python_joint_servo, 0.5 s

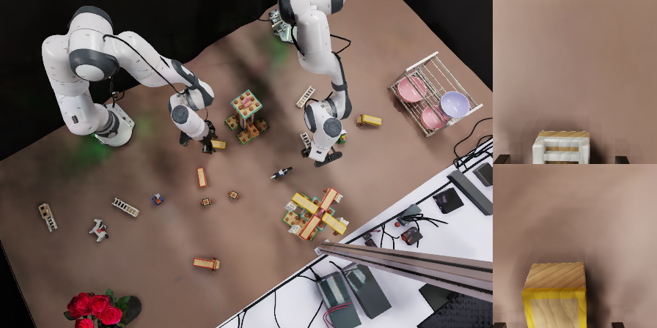R joints 82 24 -19 -142 78 177 116, 299 -155 21, 16 20 -97, -79 62 0, 66. L joints -50 45 23 -99 -24 140 -5, 586 223 16, 0 1 -100, -15 -99 -1, 66. Camera 724 -233 1329, -19 12 -97, 53 85 0
right.servo_j([1.428, 0.421, -0.325, -2.483, 1.366, 3.085, 2.032])
right.gripper.move(0.066)
left.servo_j([-0.869, 0.784, 0.401, -1.735, -0.415, 2.441, -0.095])
left.gripper.move(0.066)

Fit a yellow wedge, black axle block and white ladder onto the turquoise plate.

right.servo_j([1.432, 0.421, -0.328, -2.484, 1.366, 3.085, 2.032])
right.gripper.move(0.026)
left.gripper.move(0.025)
